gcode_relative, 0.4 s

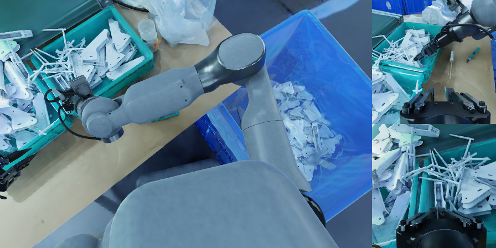R 480 278 83, 58 50 -65, 43 -86 -28, 2. L 290 361 181, 51 -57 -64, -75 -67 0, 21. Camera 109 -25 857, 23 -6 -97, -23 -97 0

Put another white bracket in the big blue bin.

T1 G91 G1 X5.0 Y-16.7 Z28.7 A-1.6 B1.5 C11.7 S0.0
T2 G91 G1 X0.0 Y0.0 Z0.0 A0.0 B0.0 C0.0 S22.0
